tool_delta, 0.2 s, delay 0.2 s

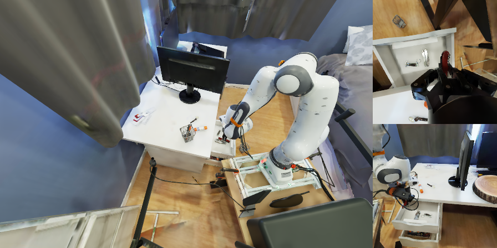R 287 1025 528, -3 99 -11, -36 -12 -93, 25. Camera 1046, 0 84 55, 100 0 0

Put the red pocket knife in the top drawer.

R499490567500500488485
